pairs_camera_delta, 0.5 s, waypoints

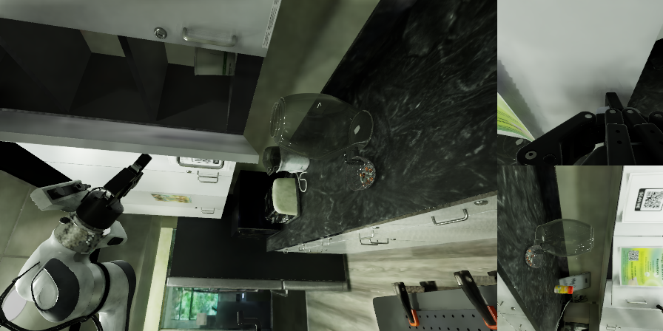R -224 -14 516, 64 -77 5, 16 6 -99, 0. Camera 552, -99 -9 -13

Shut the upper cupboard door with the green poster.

position x=+10 y=-82 z=+1 rotation rx=-0.9 ry=+1.7 rz=+0.2
